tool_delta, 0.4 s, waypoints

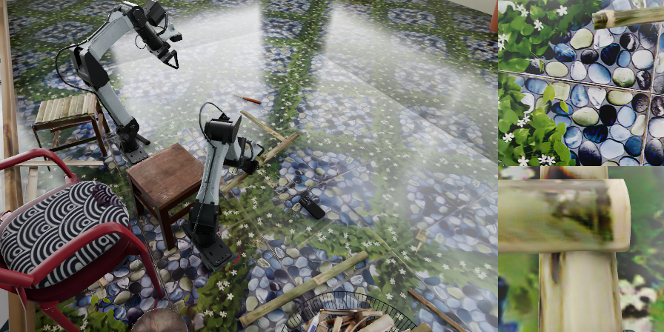R 27 1028 1031, 48 70 53, 72 3 -69, 31. L -323 610 1217, 36 89 29, 62 1 -78, 98. Camera 1072, 0 71 71, 100 0 0

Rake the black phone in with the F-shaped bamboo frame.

R490505515493501500469 L500500500
